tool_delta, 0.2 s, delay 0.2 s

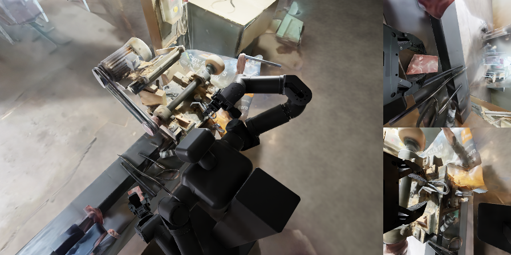R 95 1109 761, -26 89 37, -61 14 -78, 65. L -323 1409 327, -39 71 59, 83 0 56, 62. Camera 1467, 0 87 50, 100 0 0

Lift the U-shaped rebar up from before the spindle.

R524489543494534536501 L500500500500500500499
